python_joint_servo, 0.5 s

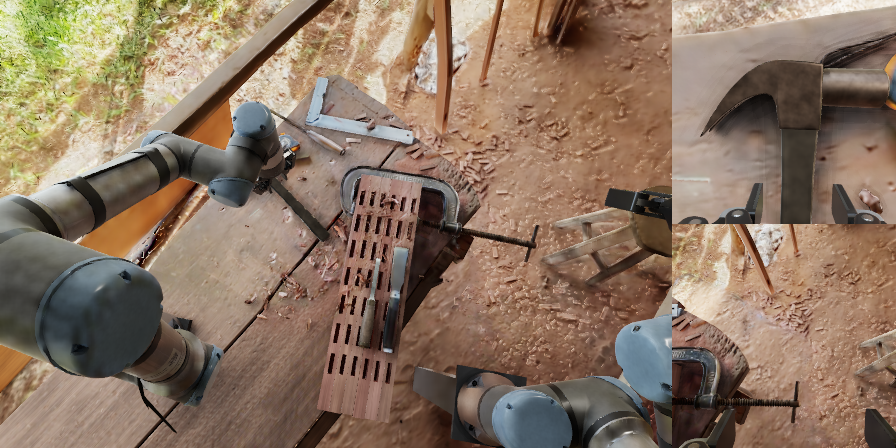R joints -73 -54 -113 -77 82 16, 376 -460 413, 45 0 -89, -1 -100 -1, 87. L joints -99 -102 -122 -45 90 -62, 444 197 47, 0 0 -100, 80 -60 0, 51. Camera 80 -26 1013, 28 5 -96, 18 -98 0
right.servo_j([-1.266, -0.946, -1.970, -1.344, 1.433, 0.284])
right.gripper.move(0.087)
left.servo_j([-1.722, -1.789, -2.134, -0.790, 1.574, -1.089])
left.gripper.move(0.051)

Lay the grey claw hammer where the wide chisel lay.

right.gripper.move(0.088)
left.servo_j([-1.722, -1.804, -2.143, -0.765, 1.575, -1.089])
